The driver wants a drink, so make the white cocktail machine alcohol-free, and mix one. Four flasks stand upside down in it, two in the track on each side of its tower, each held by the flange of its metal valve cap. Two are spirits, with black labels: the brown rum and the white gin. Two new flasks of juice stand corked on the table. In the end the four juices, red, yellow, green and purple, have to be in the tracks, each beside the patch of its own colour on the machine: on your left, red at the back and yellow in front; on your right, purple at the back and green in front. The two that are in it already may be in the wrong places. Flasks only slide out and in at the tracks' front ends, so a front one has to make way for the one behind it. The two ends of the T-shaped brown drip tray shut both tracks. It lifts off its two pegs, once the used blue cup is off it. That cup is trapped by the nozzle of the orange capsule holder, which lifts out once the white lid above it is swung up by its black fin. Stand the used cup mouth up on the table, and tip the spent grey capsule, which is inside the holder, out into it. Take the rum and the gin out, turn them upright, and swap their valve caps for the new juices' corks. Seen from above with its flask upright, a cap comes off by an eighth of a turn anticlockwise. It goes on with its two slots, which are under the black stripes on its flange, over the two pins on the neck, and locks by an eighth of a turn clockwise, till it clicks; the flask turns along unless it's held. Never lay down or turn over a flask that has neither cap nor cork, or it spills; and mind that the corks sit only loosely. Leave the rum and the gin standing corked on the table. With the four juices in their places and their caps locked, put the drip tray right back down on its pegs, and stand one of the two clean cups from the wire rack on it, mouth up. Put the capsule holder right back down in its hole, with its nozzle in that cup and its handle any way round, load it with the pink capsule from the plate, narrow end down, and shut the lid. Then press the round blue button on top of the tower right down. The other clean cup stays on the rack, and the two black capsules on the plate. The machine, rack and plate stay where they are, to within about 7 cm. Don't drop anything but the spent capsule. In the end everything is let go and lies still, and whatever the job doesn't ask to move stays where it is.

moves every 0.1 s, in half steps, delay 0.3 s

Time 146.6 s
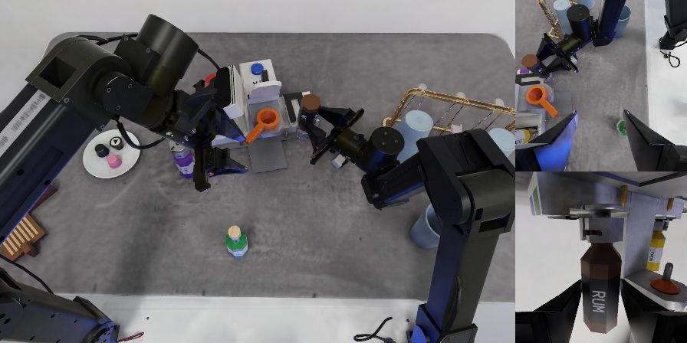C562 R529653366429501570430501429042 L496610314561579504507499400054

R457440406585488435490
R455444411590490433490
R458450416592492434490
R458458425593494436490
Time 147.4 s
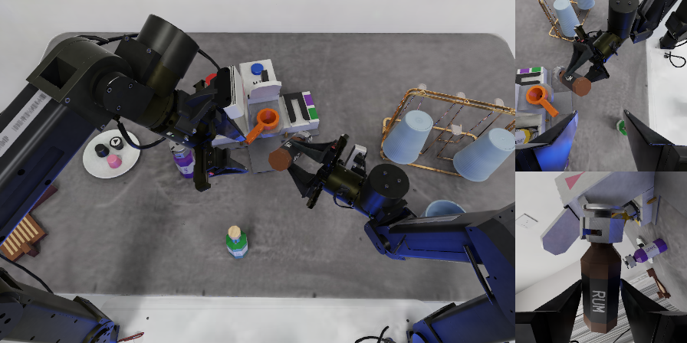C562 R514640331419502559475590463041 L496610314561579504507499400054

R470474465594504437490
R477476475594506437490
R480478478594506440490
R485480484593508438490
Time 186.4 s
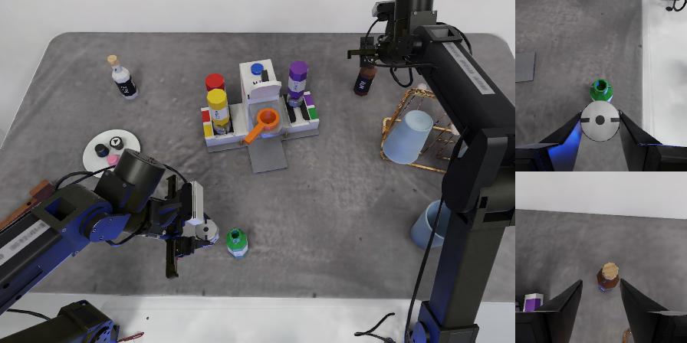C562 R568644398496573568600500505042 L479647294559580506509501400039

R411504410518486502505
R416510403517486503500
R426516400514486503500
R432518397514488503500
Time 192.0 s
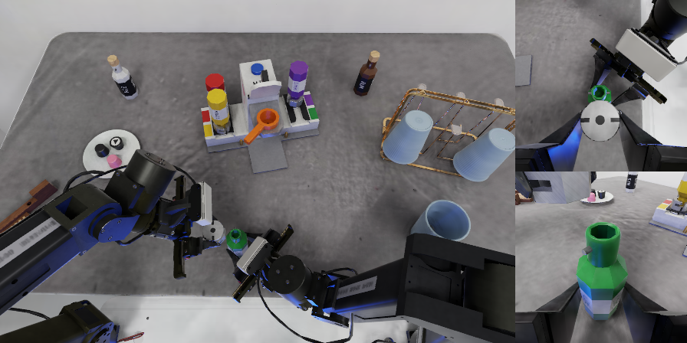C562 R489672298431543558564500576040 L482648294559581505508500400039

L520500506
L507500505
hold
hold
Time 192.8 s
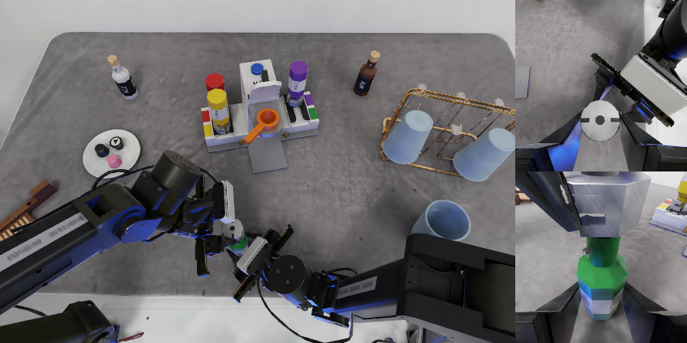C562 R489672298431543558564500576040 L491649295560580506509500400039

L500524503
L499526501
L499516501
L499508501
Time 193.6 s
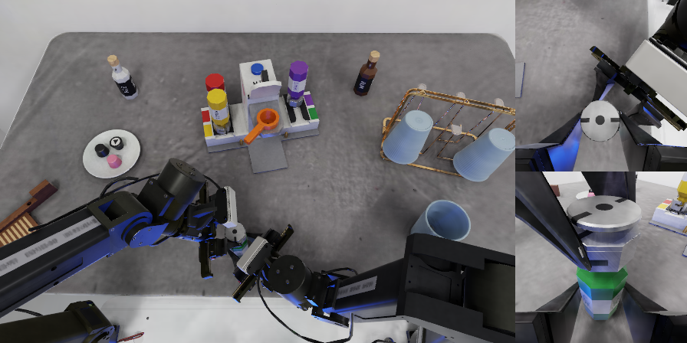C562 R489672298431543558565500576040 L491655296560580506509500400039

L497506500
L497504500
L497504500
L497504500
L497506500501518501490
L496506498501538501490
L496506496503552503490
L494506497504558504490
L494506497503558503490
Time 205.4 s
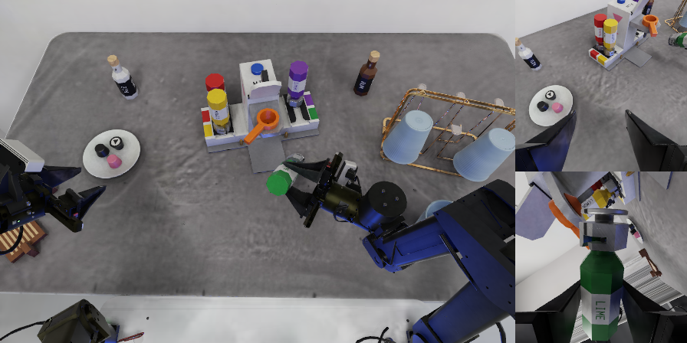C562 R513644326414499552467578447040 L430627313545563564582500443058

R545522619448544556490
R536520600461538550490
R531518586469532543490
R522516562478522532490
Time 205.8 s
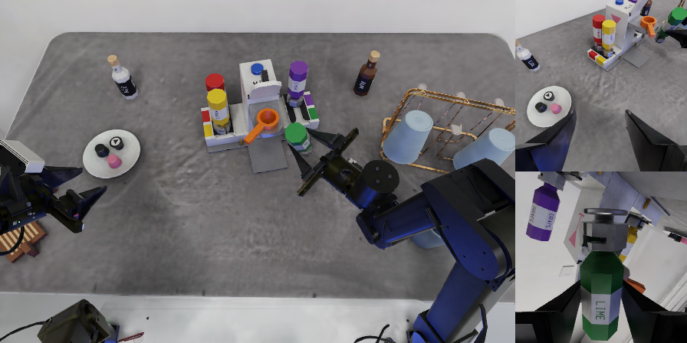C562 R520646346432500573433540438040 L431627312546562564582499442058

R517512544484516523490
R509508524492510512490
R504504510496504504490
hold
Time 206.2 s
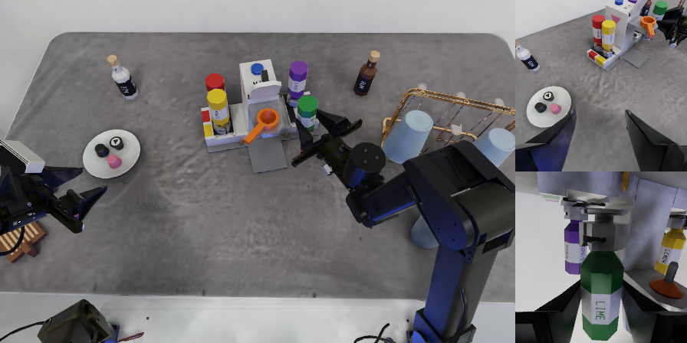C562 R526650364450500587414506450040 L431627312546562563582499442058

hold
hold
hold
hold
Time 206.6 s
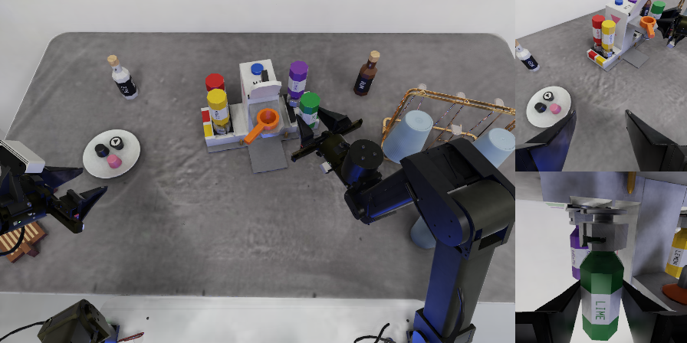C562 R527650366453501588412502453040 L431627312546562563581499442058

R498504515501502501490
R495508530503502500490
R498518527
R499520514
R500514506
hold
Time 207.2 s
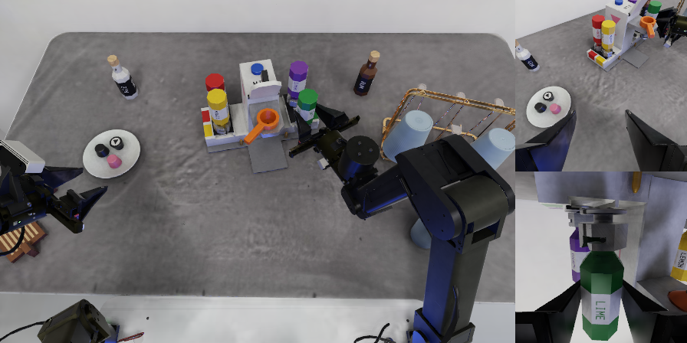C562 R526651369453500588412502453040 L431627312546562563581499442058

R500502508
R498502518
R496502523
R496504523
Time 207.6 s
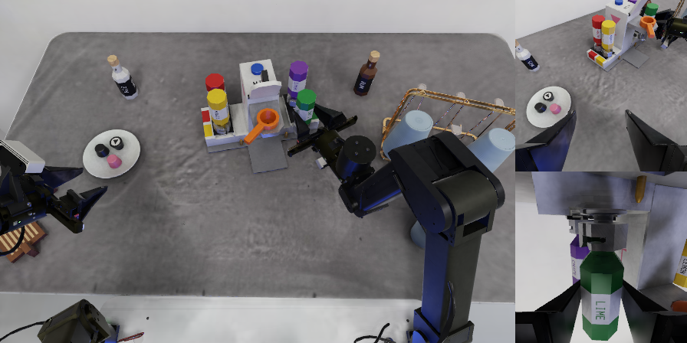C562 R526653371453500588412502453040 L431627312546562563581499442058

R496502525
R495502527
R495502527
R495502527
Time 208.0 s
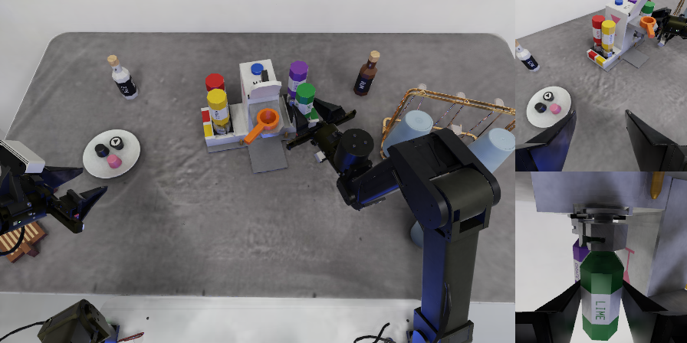C562 R526653375454500589411502454040 L431627312546562563581499442058

R495502515
R497502506
R497502500
hold
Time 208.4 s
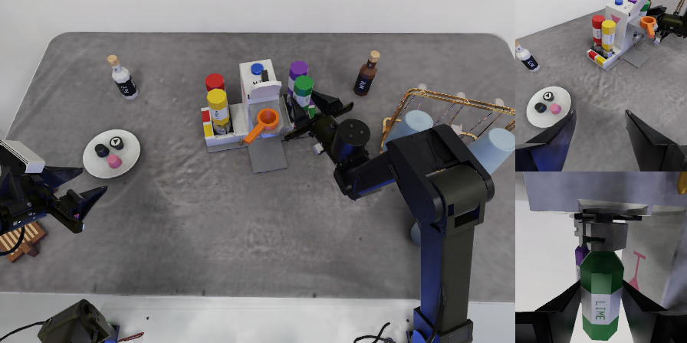C562 R525653380454500589411502454040 L431627312546562563581499442058

hold
hold
hold
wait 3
R500500500501500499515 L480516494499484501500
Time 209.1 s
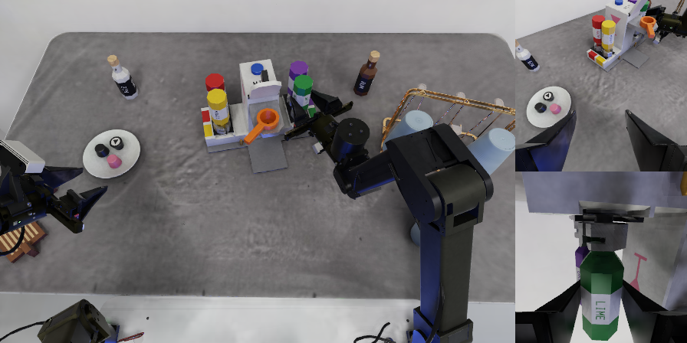C562 R525653381454500589411502454040 L431627312546562563581499442058

R500500500501500499515 L462530486497468503500
R500500500501500499512 L433554475491444505491
R500514500 L412570470488428505491
R512516475 L399578465487418504489
R526516451 L395578464489414502493
R538500441 L393578461489412500490
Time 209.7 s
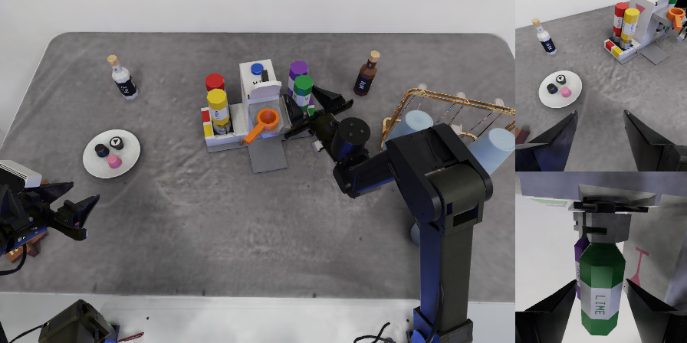C562 R525651381454497589411503454054 L423634309529564571593499463052

R543490441501504501500 L391576459489412500493
R566482433501518501508 L394572459490414498500
R588478427500530500508 L397568459492414500500
R605470425500542500513 L409556464494426500500
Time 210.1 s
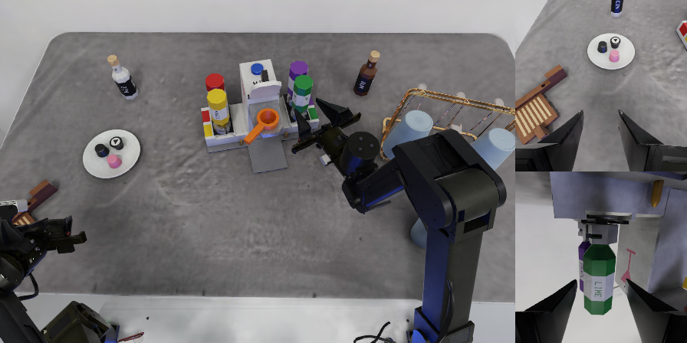C562 R530654371454501589411503454054 L405651302490571570599499516039

R610470425500550500510 L420544470494436500500
R593474438499568499521 L440528479499452501500
R577476453499582499517 L454518483500464503500
R581500466496590498516 L472506490500480503500
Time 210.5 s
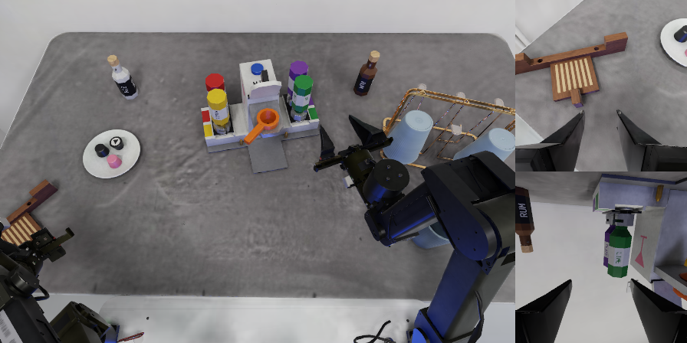C562 R546649356471502596404503471068 L388665295462576552580498560037

R594524472493596498509 L483498494498490504500
R600530470494580500500 L490496495498494504500
R601524461499560499500 L492496497498496504500
R579516468500540500500 L492496497
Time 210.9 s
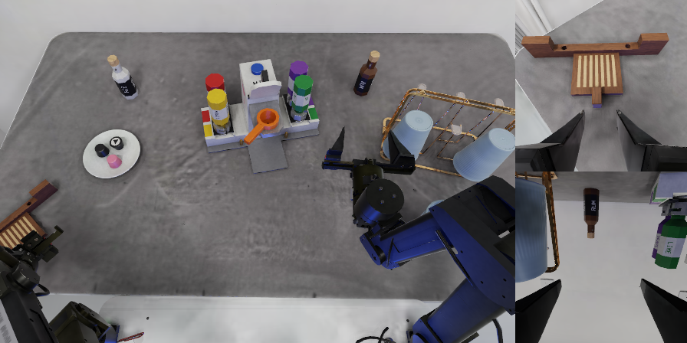C562 R557645349513501599401503513090 L383669292455577544568498573037

R556510475500528500500 L492496497
R529504487500514500500 L493496498
R513504493 L496498498
R506502495
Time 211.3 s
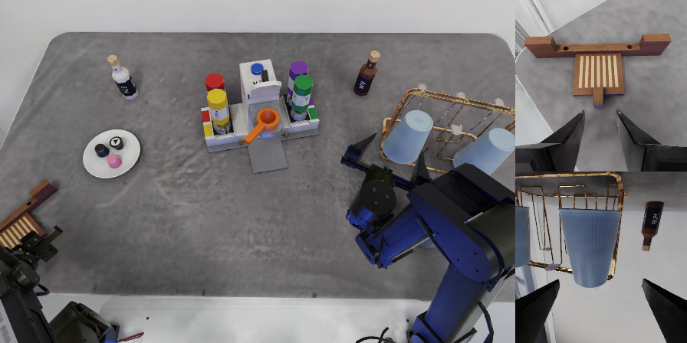C562 R575650343553503585415505553094 L382669292453577543567499574037

R504502496
R504502496
R506502497
R504502499
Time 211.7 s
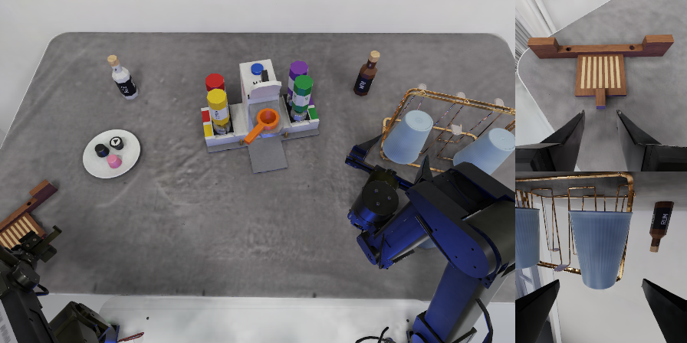C562 R577651343556502583417504556094 L381669292452577542566500575037

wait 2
R513508517 L491512508
R527516538 L482526516
R531514548 L479532519
R526508549 L479532519
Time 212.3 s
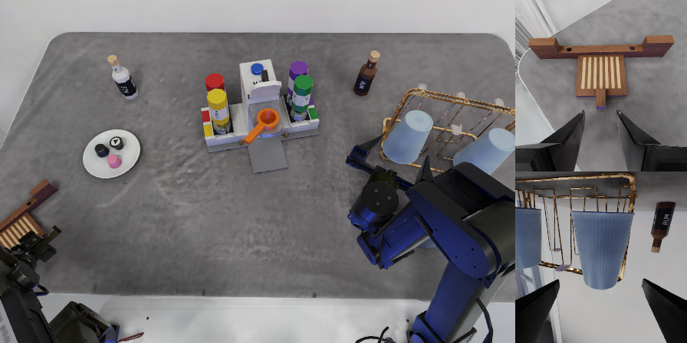C562 R578651343557502582418505557094 L381669292452577542566500575037

R522504545 L481528518
R520504542 L484524515
R509504524 L493512510
R501504510 L498506504
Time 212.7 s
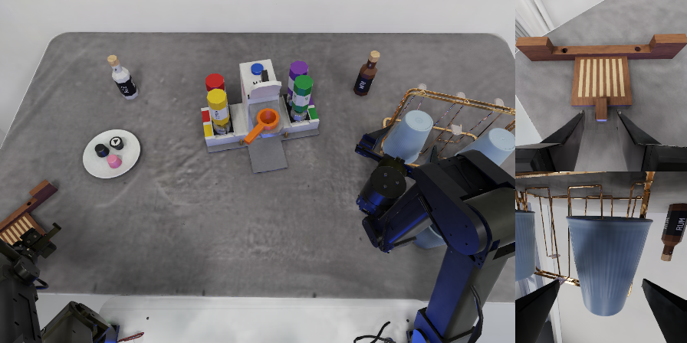C562 R584653350559502581419505558094 L378674295452577542566500575037

R497504503500496500460 L503506500501500499463
R496502501500496500460 L504506499501500499463
R496500501501498501460 L506506497500500497478
R497500503501498501460 L506506497499500499487
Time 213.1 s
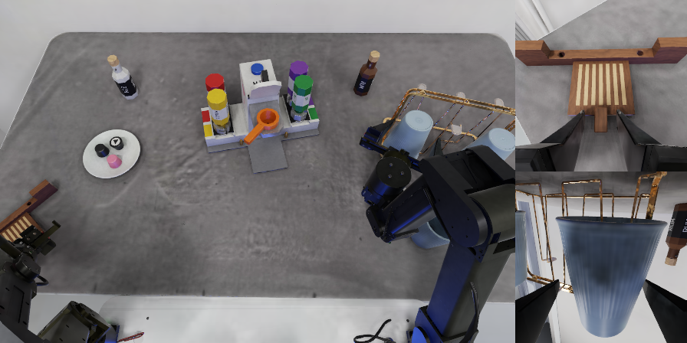C562 R587653355558503581419506558087 L375676297451576543566500575030

R500500503501500501460 L504506496499500499487
R499500501500500500460 L504506499499500499487
L504506499
L503506497
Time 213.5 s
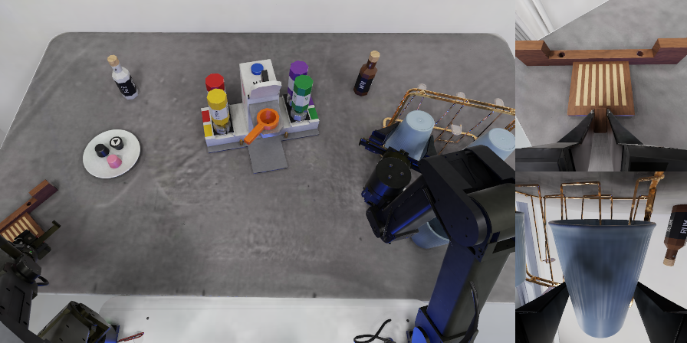C562 R587653355558503582418506557068 L375676297451576543566500575014

L503488497
L504470499
R500478500 L524464508499504499490
R500454500 L536460521503508503490
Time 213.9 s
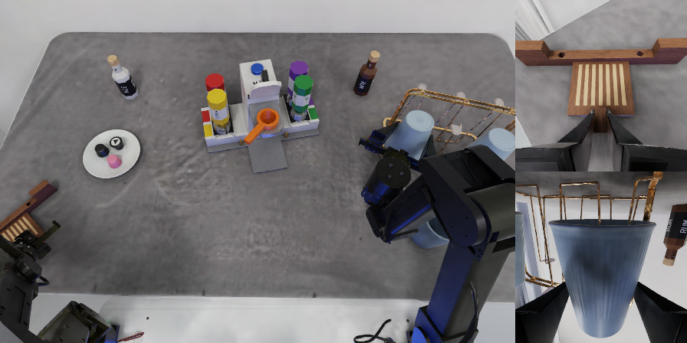C562 R587654355557503582418506557068 L375676297451576543566500575014

R499442501 L572466534504512502490
R499446501 L597470543503512503490
R499446501 L613474548503514500490
R499446501499498499490 L613474545504510502490
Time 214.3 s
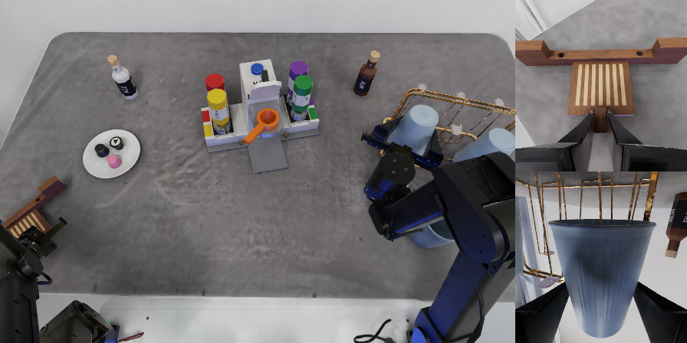C562 R587647355557502582418505557068 L383672299455578544570500571014

R497446500 L613474548506508503490
R499444501 L613474548506508503490
R499442501 L611476549508506503490
R499444501 L614480550510508502490
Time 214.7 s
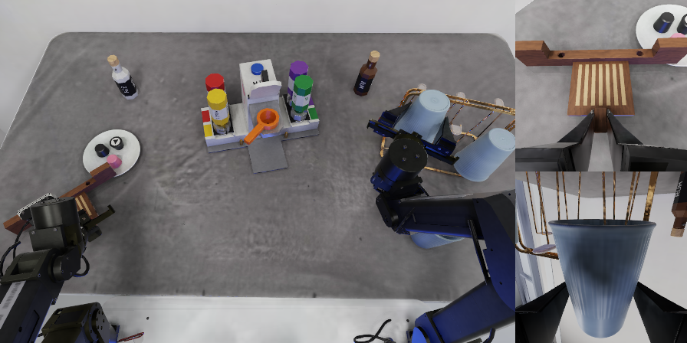C562 R587637355557502582418504557068 L404670306463579549580500561014

R497452503 L617484550510510502490
R497458503 L618486551510510502490
R497478500 L620488550513510502490
R497492500 L621488548513512502490
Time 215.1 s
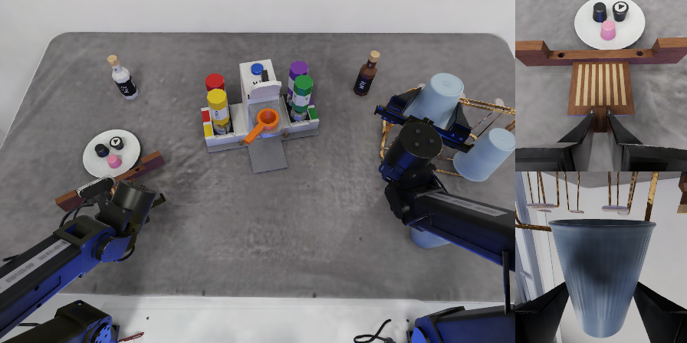C562 R587624355557502582418504557068 L432668315469580552587501549014

L623488550513512502490
L624490549511512503490
R499496501 L624490546511514503490
R499496501 L623490544511514503490
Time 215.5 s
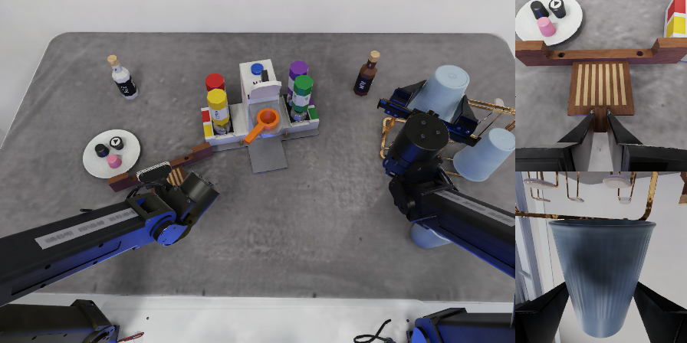C562 R587621355557502582418505557068 L457669323476579556592501539014

R499496501 L623490544510512505490
L623488541510512505490
L608488537510512505490
L594490533510510505490
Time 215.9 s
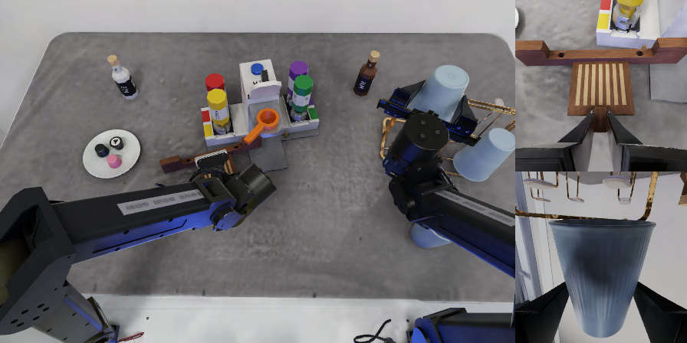C562 R587621355557502582418505557068 L483669330483578561596499528014

L564490528508506506490
L544490521508506506490
L519492515507502507490
L505492512507500507490
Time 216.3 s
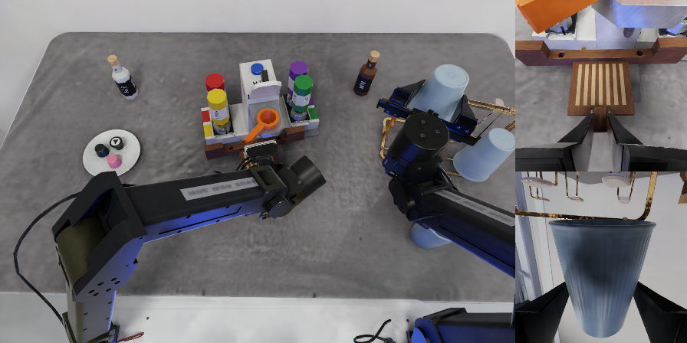C562 R587620355557502582418505557068 L505669336489577563598497520014

L495492510505498506490
L495492510507498505490
L497492511508498503490
L497492511508498503490
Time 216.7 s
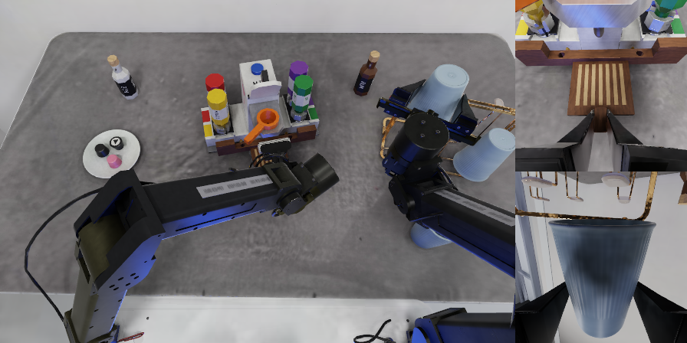C562 R587620355557502582418505557068 L509669337490577563598498518014

L498494507506498503490
L500496503
hold
hold
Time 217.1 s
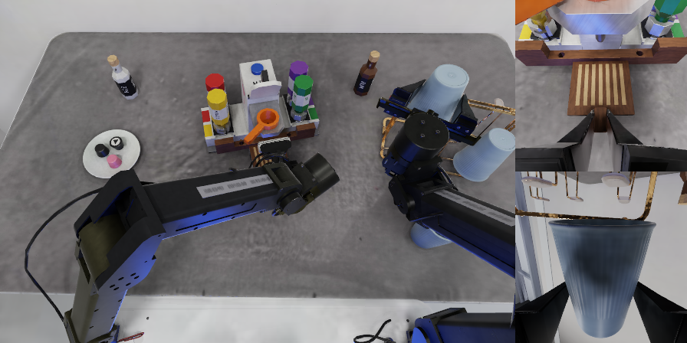C562 R587620355557502582418505557068 L509668338488575565598499519014

hold
hold
L498502513
L496502525
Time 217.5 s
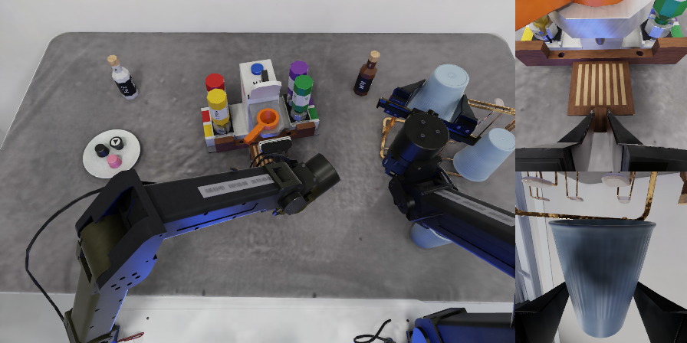C562 R587620355557502582418505557068 L509668338488574566598500519014

L496504531500502500490
L497504530
L502504517
L505502506
L506510500
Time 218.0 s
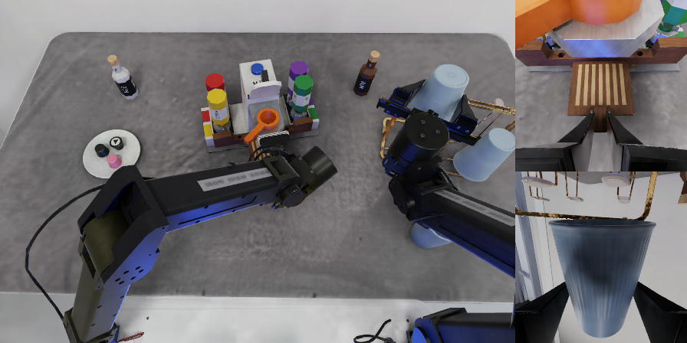C562 R587620355557502582418505557068 L508668342486574566598501519014

L504518499
L503524500
L503526500
L500528500
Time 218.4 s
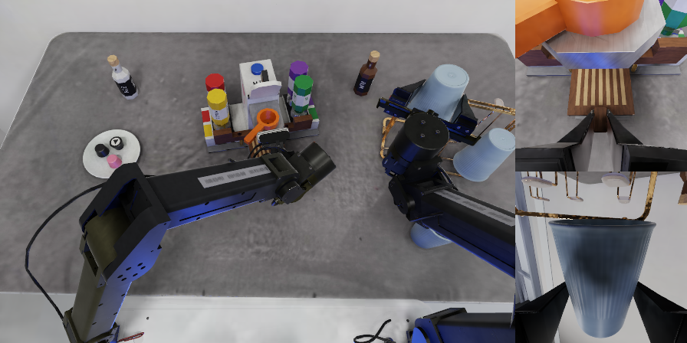C562 R587620355557502582418505557068 L508668344487573567598501519014

L500526500
L503524500
L500526500499502499490
L500518500
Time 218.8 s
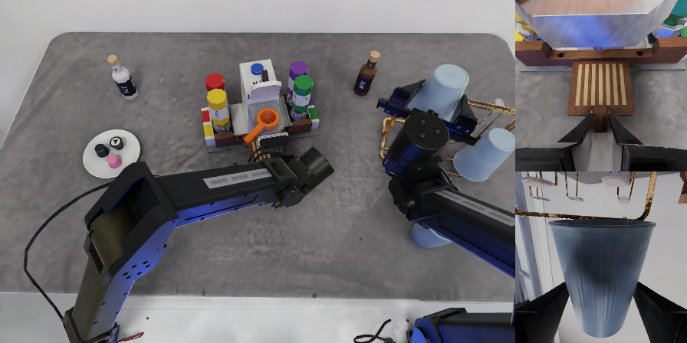C562 R587620355557502582418505557068 L508672344487574567598500518014

L500508500
L501504499
L501504499
L501504499
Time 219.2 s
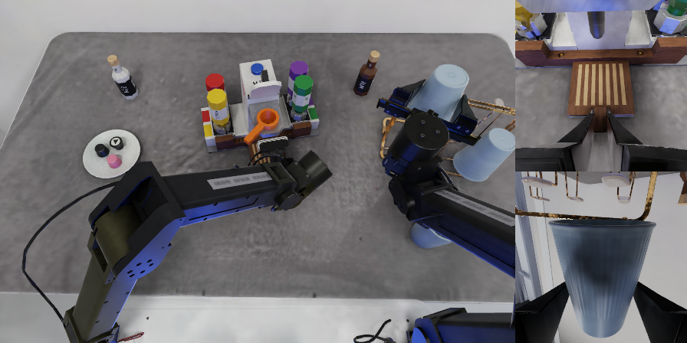C562 R587620355557502582418505557068 L508675344488573567598500518014

L501504499
L501504499
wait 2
R485498481 L501502499499500499521
R469494461497500497490 L501502499499500499521
R460502460478496471490 L501502499500500500516
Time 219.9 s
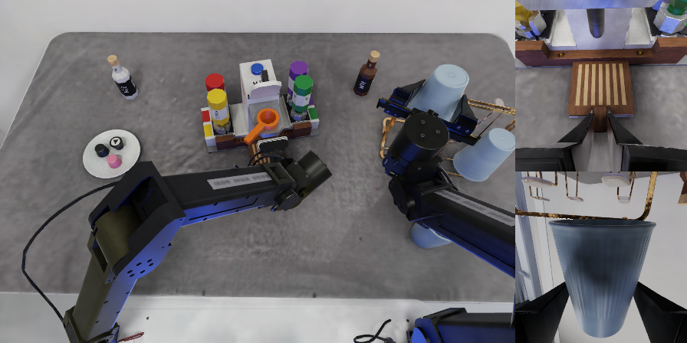C562 R587620355557502582418505557068 L508676344488573567598500518014

R460514469462494445490
R453524473451490423490 L502484485
R449522471447488413490 L504464472
R447520473447486407490 L503446470503522500500
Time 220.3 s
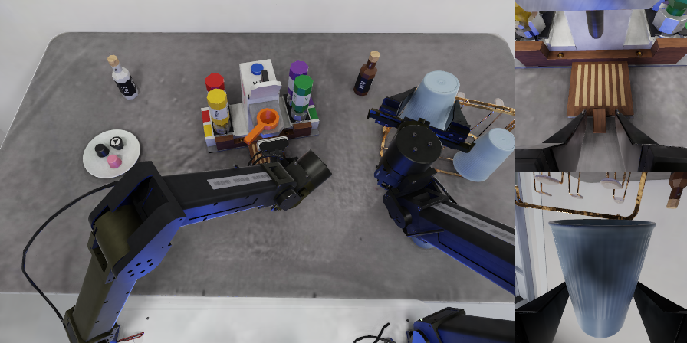C562 R580620349554502584417518553068 L508676344488573567598500518034

R447520473448486406490 L497436479504540499500
R447520473451488403490 L478428485508568500500
R447522473453488402490 L462418486513588499500
R449522471454488401490 L447404492521586497500
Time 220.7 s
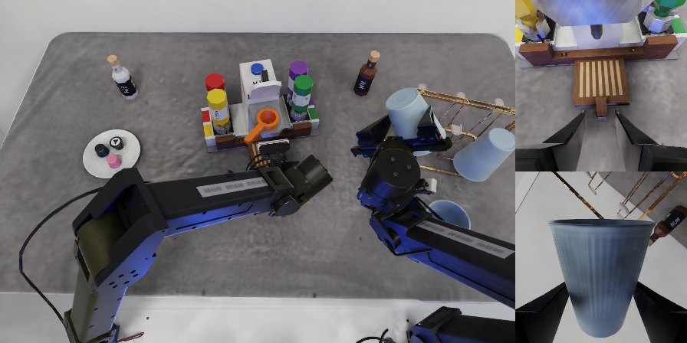C562 R569625344547503588438572530068 L508670339494574567600500510034

R449522471456486399490 L441398495529578493500
R449524474457486398490 L460402501532558490500
R449524474459486397490 L483404511532544487500
R447524473463488395490 L502424511524530488500
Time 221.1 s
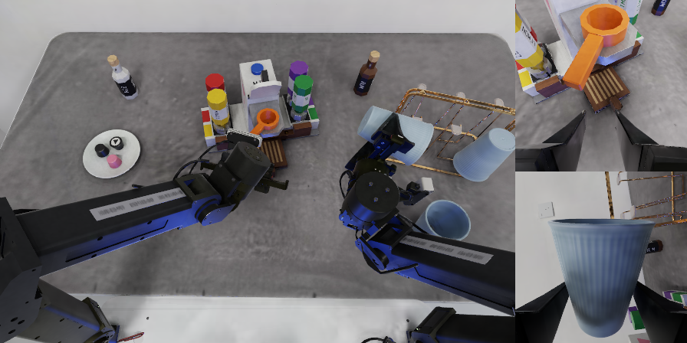C562 R558629339538502592491600501068 L497655336528568567593498463034

R449524471466488395490 L508442509520520489500
R449522471467486394490 L508468503510510493500
R450520473470486394490 L506480503506506495500
R453522476474488401490 L506488500
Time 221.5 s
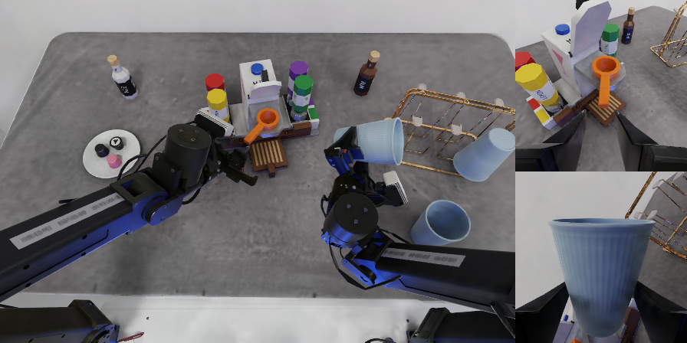C562 R547634334530503595553583481068 L493640338549554568582500442034

R457520477478488409490 L506488500
R470512482484492430490 L504488499
R479508486489494447490 L504488499
R492504494494498473490 L503490500
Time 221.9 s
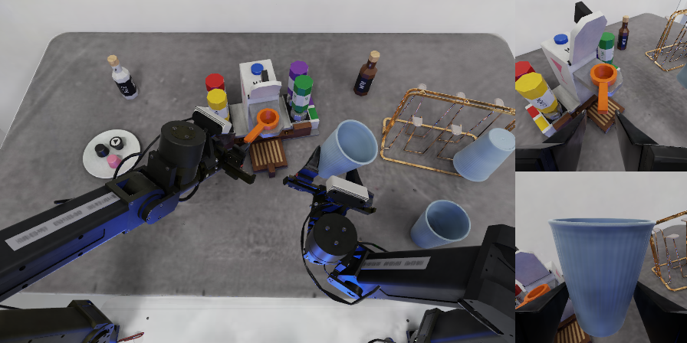C562 R537638329522503598593531478068 L493638339551552568580499440034

R500502497498500489490 L503494500
R504502499 L501496501
R504502499 L500496500
hold
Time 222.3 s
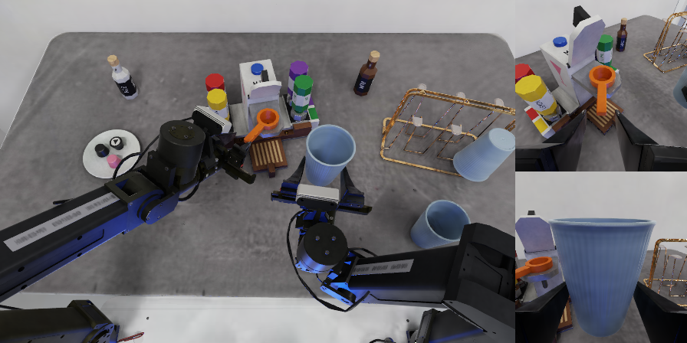C562 R533639327519503598598502481068 L493637339552551568580499439034

hold
hold
hold
hold
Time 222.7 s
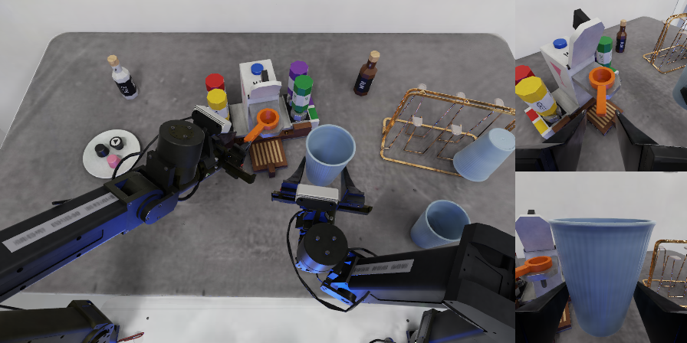C562 R533639327519503598598501481068 L493637339553550568579499439034

hold
L509512513
L520522525500502503500
L524526529
L523522531
L522518529
L520516525
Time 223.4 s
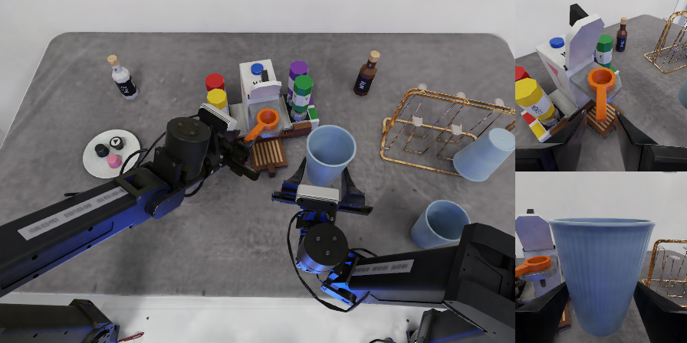C562 R533639327519503598598501481068 L496639341553551568579500439034

L511508515
L504504504
L501502501501500499467
L501504501500500500467
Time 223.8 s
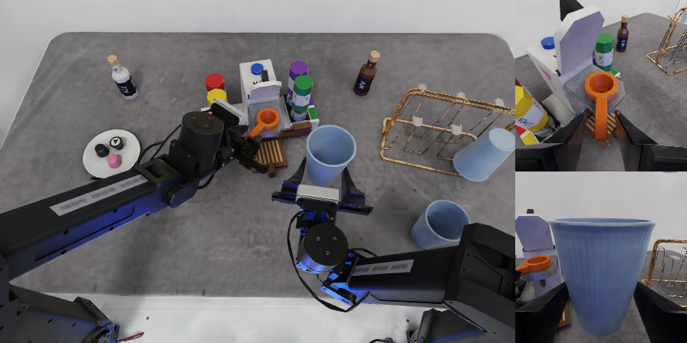C562 R533639327519503598598501481068 L499642346553551568579500438034

L500506500500500500481
L500506500499500501487
L500506500499500501487
L500506500499500501487
